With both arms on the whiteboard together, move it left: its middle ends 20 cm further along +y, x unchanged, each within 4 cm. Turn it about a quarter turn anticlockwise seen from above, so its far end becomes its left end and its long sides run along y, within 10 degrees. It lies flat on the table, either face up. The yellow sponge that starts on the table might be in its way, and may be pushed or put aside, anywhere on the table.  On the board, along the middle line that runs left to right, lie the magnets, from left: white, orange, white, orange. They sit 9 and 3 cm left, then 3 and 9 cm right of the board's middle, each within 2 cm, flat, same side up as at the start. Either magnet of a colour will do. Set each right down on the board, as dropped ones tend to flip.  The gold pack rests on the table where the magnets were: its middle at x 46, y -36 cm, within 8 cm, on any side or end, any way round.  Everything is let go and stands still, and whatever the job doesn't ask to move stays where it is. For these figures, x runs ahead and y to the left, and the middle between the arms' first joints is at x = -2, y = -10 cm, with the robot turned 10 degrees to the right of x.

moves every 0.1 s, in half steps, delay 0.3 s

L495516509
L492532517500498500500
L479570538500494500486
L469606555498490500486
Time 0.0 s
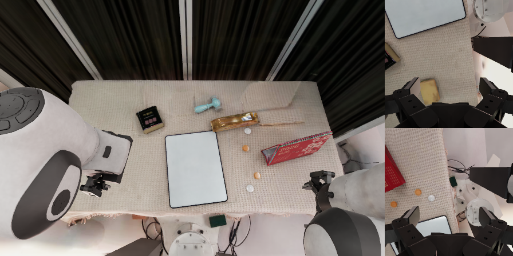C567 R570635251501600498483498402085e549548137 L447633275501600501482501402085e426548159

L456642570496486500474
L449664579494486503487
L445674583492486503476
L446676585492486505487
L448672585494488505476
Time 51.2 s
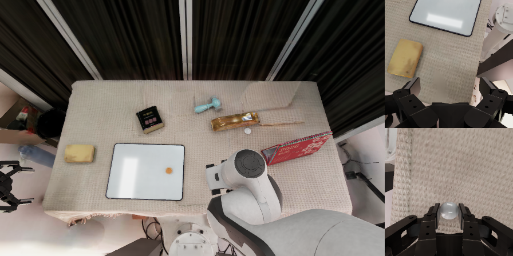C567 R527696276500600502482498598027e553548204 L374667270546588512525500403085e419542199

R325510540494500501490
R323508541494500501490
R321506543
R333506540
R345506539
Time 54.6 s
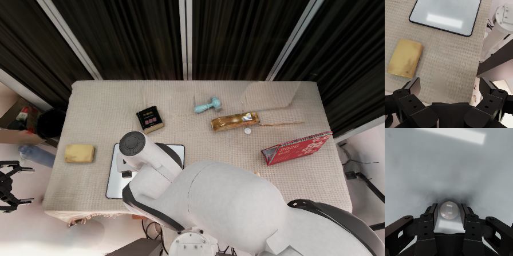C567 R460704288500600500482500598047e530570227 L374667270546588512525500403085e419542199

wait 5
R506470497
R510444497
R560432492
R607428488498502500500
R659450479496504500500
R690472470494506501500
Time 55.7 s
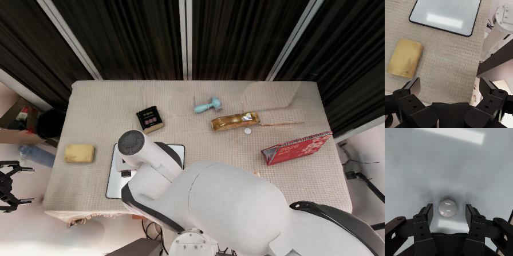C567 R461701289500600501482499598048e532568226 L374667270546588512525500403085e419542199

R700490465494506503500
R693498462497506506500
R685498463497506506506
R679496463499506506506
R676492468499506506507
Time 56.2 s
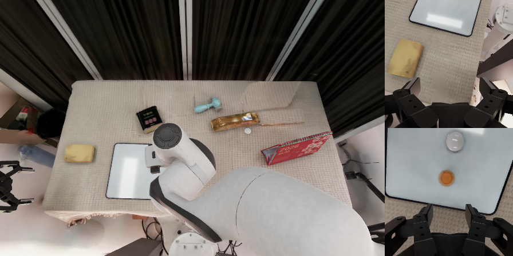C567 R494694290503600500485500599048e545557217 L374667270546588512525500403085e419542199

R674492470501506506500
R676492472501506506500
R676494476503506506500
R675494478503506506500
R671494478502506504500
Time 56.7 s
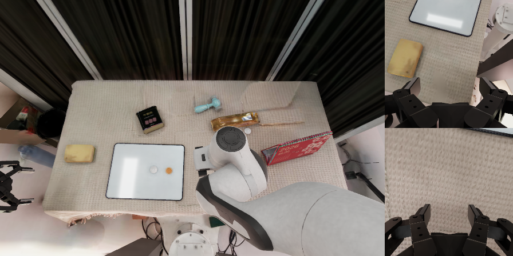C567 R526694287502600498488502599055e554551210 L374667270546588512525500403085e419542199

R641514481502506504500
R611532486502504504500
R561550488503502506500
R526562494
R502562498
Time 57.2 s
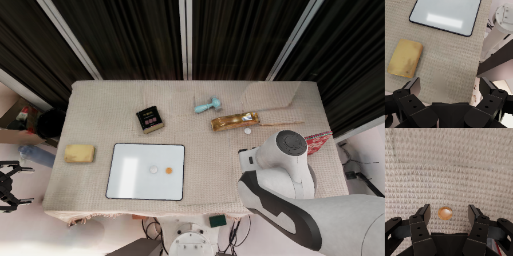C567 R562694283502600498491502600055e563549205 L374667270546588512525500403085e419542199

R494556501
R496546502
R499538506
R499526508
R499518510
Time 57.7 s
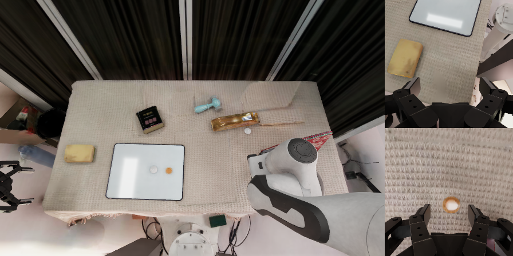C567 R565702281500600498490502600055e566552209 L374667270546588512525500403085e419542199

R497514512
R499512512
R499512512
R499512512
R499512512
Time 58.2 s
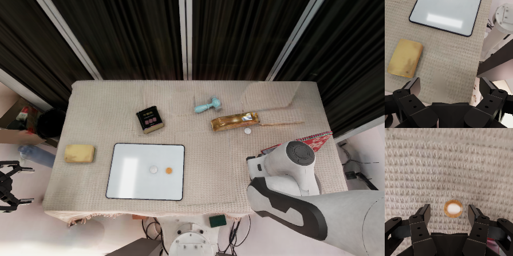C567 R565704281500600498490502599055e567553211 L374667270546588512525500403085e419542199

R499512512
R499512510
R501510508
R501506506
R500502504
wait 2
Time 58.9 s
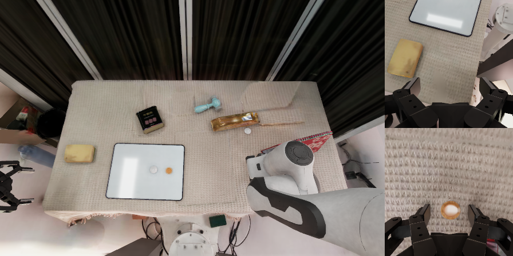C567 R565706282500600499491501600055e568554213 L374667270546588512525500403085e419542199

hold
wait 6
R500496498500500500460
R500496498500500500460
R500496498500500500460
R500496498500500500462
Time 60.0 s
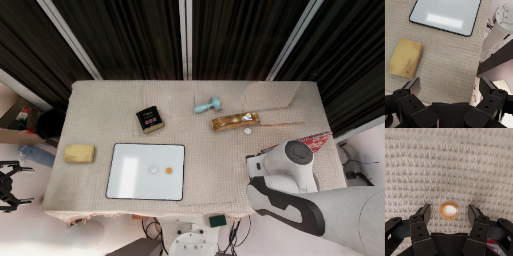C567 R565706283500600499491501600054e568554213 L374667270546588512525500403085e419542199

R500494498500500500473
R500498496500500500473
R500498496500500500473
R500498496
R500498496
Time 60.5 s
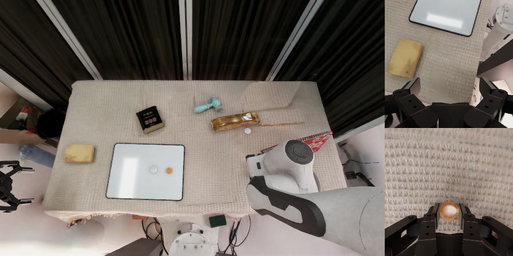C567 R565705283500600499491501600027e567553212 L374667270546588512525500403085e419542199

R500498496
R500498496
R496472496
R494446497
R449434497
R407428495
R361446493
R332466489
R320486487496504502490
R320496489494504503490
R327500496494502503490
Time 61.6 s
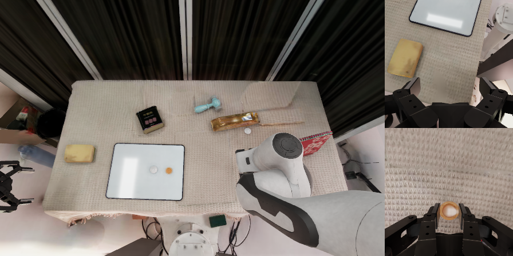C567 R552696286501600501490499599027e562550207 L374667270546588512525500403085e419542199

R330502508
R331506516
R327512518
R325518520
R323520520494502501490
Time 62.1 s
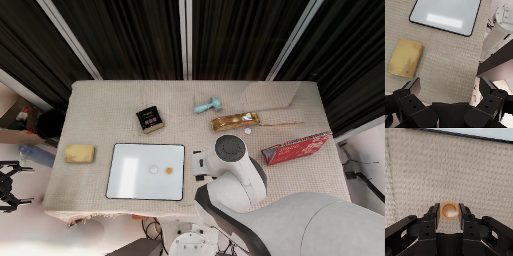C567 R517693284500600502491498600027e552550208 L374667270546588512525500403085e419542199

R321520521494502501490
R321518521494500501490
R321518523494500501490
R323518522
R337522523
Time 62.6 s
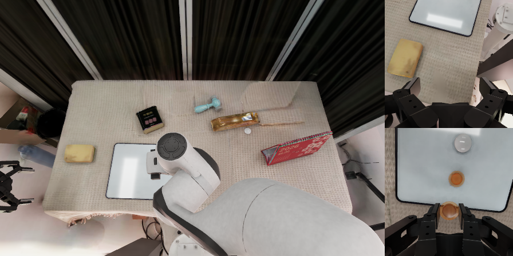C567 R480693285500600502491498600027e541557217 L374667270546588512525500403085e419542199

R354528524
R396546522
R434560520
R470562519
R489554515
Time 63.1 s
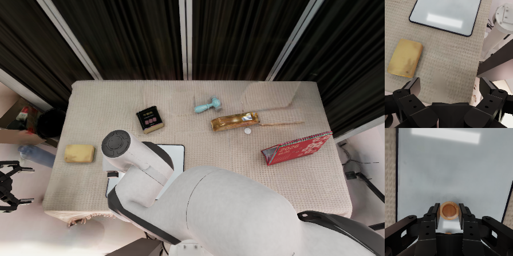C567 R450693286499600501491499600027e530567224 L374667270546588512525500403085e419542199

R495540513
R495530511
R491518509
R491514507
R491512507
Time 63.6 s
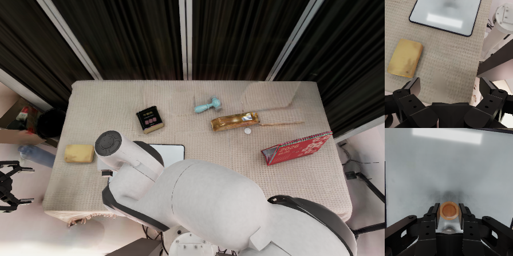C567 R447701287500600499492501600027e526574229 L374667270546588512525500403085e419542199

R490512505
R490512505
R491512507
R493512507
R493512507
R493512507
R492512505
R492512505
R492510505
R492510505
R494508505
R494508505
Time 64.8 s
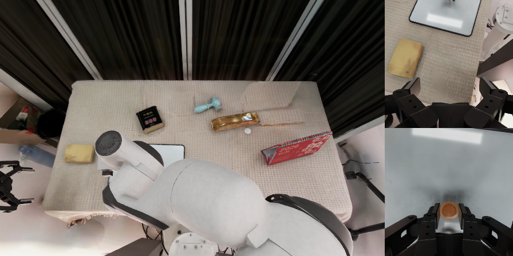C567 R447702288500600499492501600027e526574229 L374667270546588512525500403085e419542199

R494508505
R494508505
R494508505
R494508505
R496508502
R496506502
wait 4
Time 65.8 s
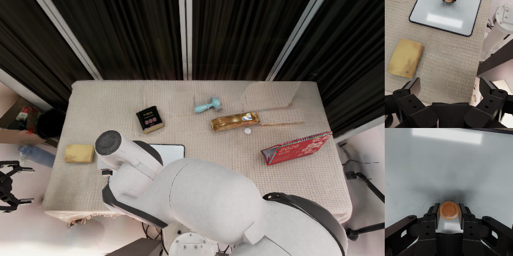C567 R446703288500600499492501600027e525576230 L374667270546588512525500403085e419542199

hold
R502498500500500498521
R502498498500500498521
R502498498500500498521
R502498498500500498514
R504500498
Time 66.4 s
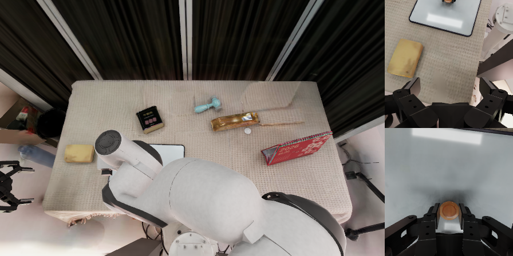C567 R445703289499600499492501600031e525576230 L374667270546588512525500403085e419542199

R504500500
R504500500
R504498498
R504498498
R504498498
R504498498
R504472498
R504446498
R519400506
R535362511
R587380532496498502506
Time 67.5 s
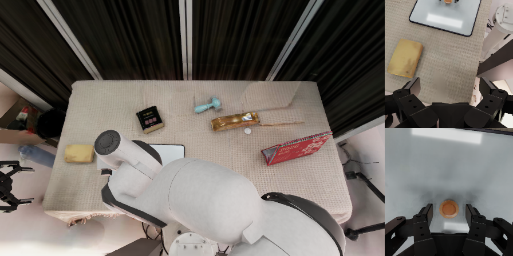C567 R446702289500600500492500600048e526574229 L374667270546588512525500403085e419542199

R633414548494496505506
R670460555492494505510
R686494553492494505505
R681508547490494505509
R667506547493494507505
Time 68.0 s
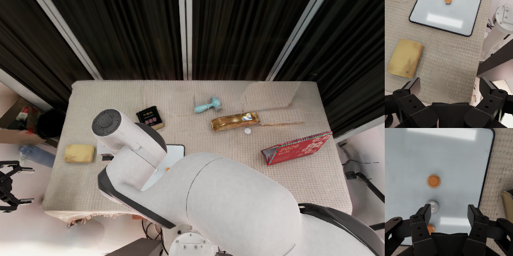C567 R460683301502600503491497600054e534567226 L374667270546588512525500403085e419542199

R659500547495494509509
R655494552497494508505
R656492554497496508509
R656490556497496508505
R652490560497494510509
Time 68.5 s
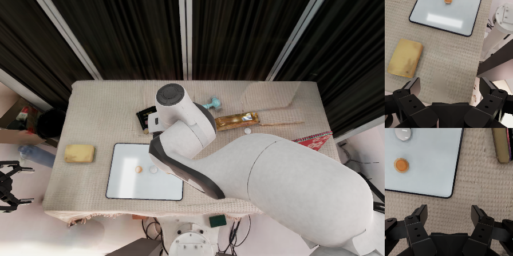C567 R492685315504600500489500599065e546565228 L374667270546588512525500403085e419542199

R651490566499494510505
R645494571497494510509
R641500573497496510505
R619514567495496511508
R598526559495496513500
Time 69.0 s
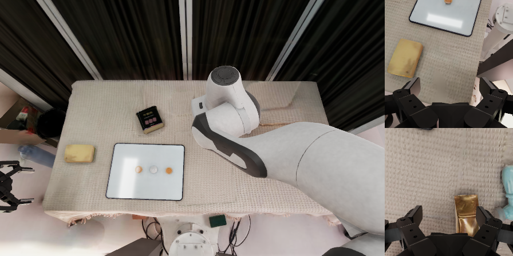C567 R525684328505600501487500599077e558566229 L374667270546588512525500403085e419542199

R554542541495496513500
R520552524495496513500
R495540511495496511500
R484524505497496510500
R484506503499496508500
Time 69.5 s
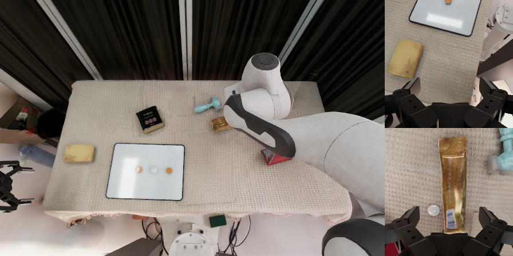C567 R550687339505600500486500599085e566571233 L374667270546588512525500403085e419542199

R486496503501496508500
R488494503501496508500
R488496501501496508500
R488496501501496508500
R488496499501496508500
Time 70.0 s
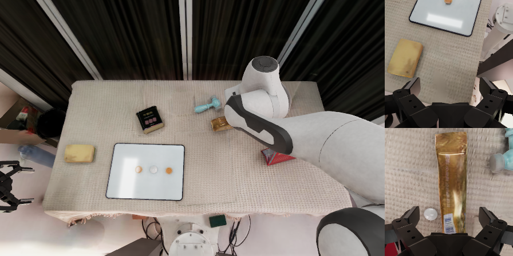C567 R550691340503600499486502599085e567575236 L374667270546588512525500403085e419542199

R488496499501496508500
R488496499501496508500
R488496499501496508500
R488496499501496508500
R490496499501498508500
R492498499
R496498498
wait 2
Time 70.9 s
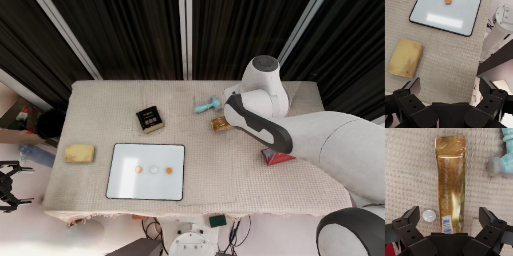C567 R549691341501600499484501599085e567575236 L374667270546588512525500403085e419542199

hold
hold
hold
hold
hold
hold
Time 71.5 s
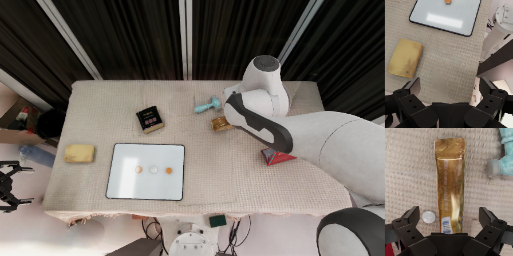C567 R548691341500600499484501599085e567575236 L374667270546588512525500403085e419542199

hold
R500502496
R498516496
R494530499498498498500
R490546501498496498500
R488558505
R489554507500496498500
R493546511
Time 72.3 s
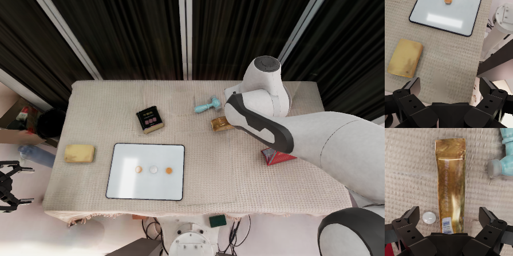C567 R548692340499600499484501599085e567575236 L374667270546588512525500403085e419542199

R499530512502496496460
R503516514503496494460
R505508516503496494460
R507506515501496492460
R507506511501498492460
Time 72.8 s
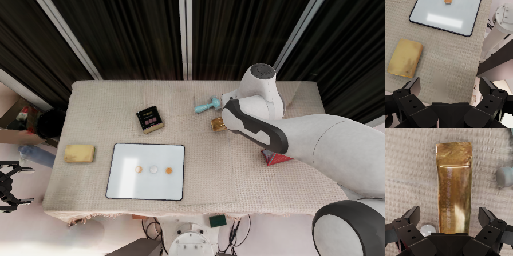C567 R546699339497600498483502598076e568579238 L374667270546588512525500403085e419542199

R507508511501498492460
R507508509501498492462
R507508509501498492463
R507508509501498492463
R507508509501498492490
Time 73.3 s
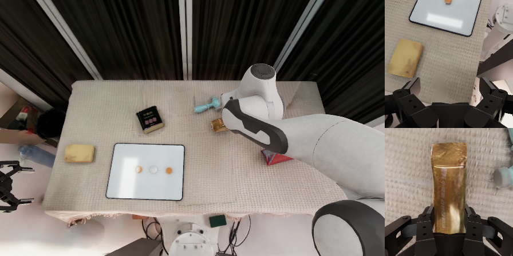C567 R546699340497600499482501598038e568579238 L374667270546588512525500403085e419542199

R507508509501498492490
R507508509501498492490
R509508509499498494490
R509484507
R509458505
R499440484500522498490
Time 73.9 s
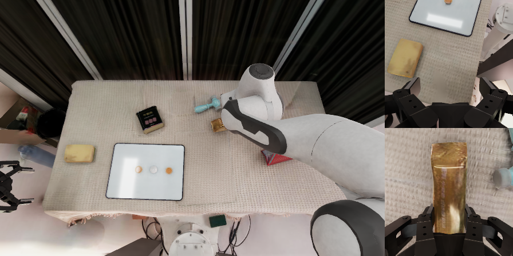C567 R545699340498600499481500598038e567579238 L374667270546588512525500403085e419542199

R487424463498542498490
R472434434498562498490
R461448407496574500490
R457466385496582502490
R461478379498586502490
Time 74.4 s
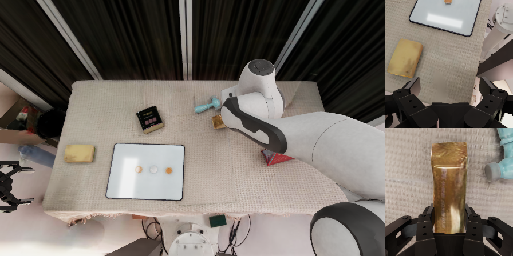C567 R545693341501600501495499600038e565575236 L374667270546588512525500403085e419542199

R479484365498588504490
R496484354500588504490
R530484343500574504490
R557484336500560502490
R567498355500544502490
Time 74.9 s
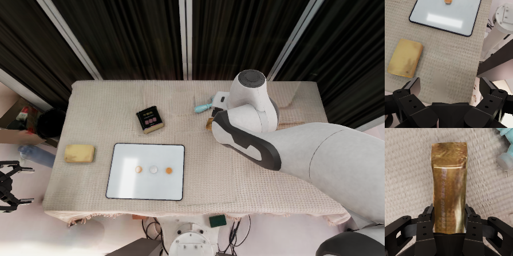C567 R537692324501600499545501589038e561565228 L374667270546588512525500403085e419542199

R567516377500534502490
R548528415500524504490
R529536445500518504490
R513530467501514506490
R502524480500510504490
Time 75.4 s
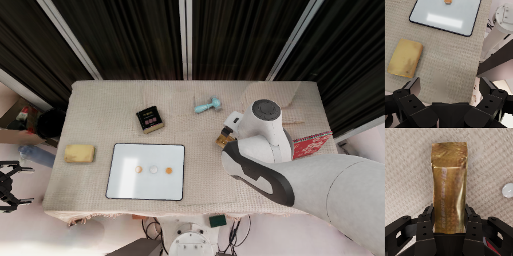C567 R548695303501600499565500576038e560556218 L374667270546588512525500403085e419542199

R497514488500508504490
R497508488500508504490
R497508488500508504490
R497508488500508504490
R497508488500508504490
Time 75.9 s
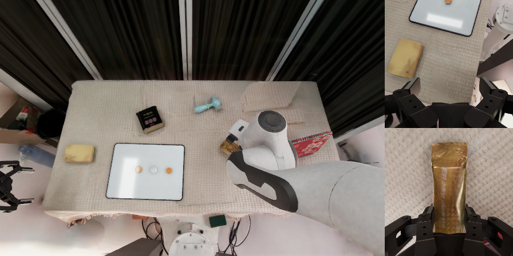C567 R550698301501600499567500574038e561556218 L374667270546588512525500403085e419542199

R499508486500508504490
R499508486500508504490
R499508486500508504490
R499508486500508502490
R499508486498508502490
R499506486498506502490
R499506486498506502490
R499506486498506502490
R499506486498506502536
R499506486498506502536
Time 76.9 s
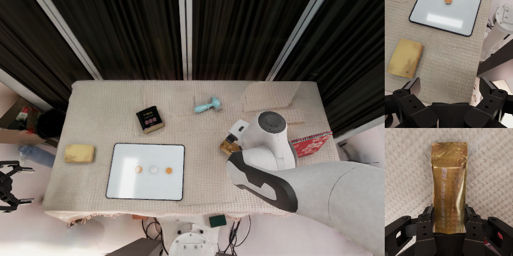C567 R549699301500600500568500574038e561556218 L374667270546588512525500403085e419542199

R499506486498506502536
R499506488498504502529
R499502492500502502516
R500500496
R500498496
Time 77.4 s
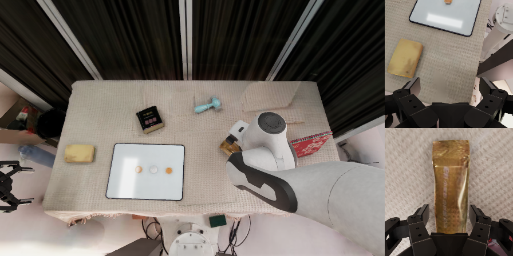C567 R549699300500600499569500573065e561556218 L374667270546588512525500403085e419542199

R500498496
R502498496
R502498496
R502498496
R502498496
R502498496
R499474494
R499452494
R500406502
R503366506498496502500
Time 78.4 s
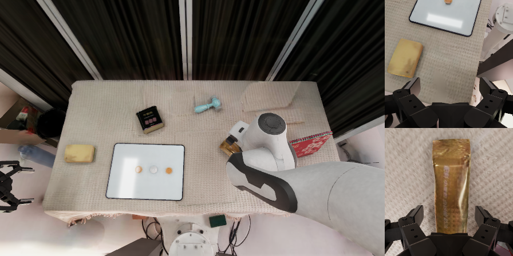C567 R550700300500600499569501572074e561556218 L374667270546588512525500403085e419542199

R521386552498476500493
R535422599498458500493
R545472636498446500488
R549516658496442502494
R544560649494448503492
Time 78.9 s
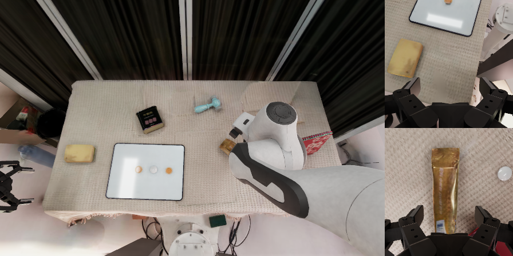C567 R552684305501600501564499577067e562554214 L374667270546588512525500403085e419542199

R538588631494456501500
R525600592494468501500
R514596559494478499500
R507576535496486496500
R504558526498490496500
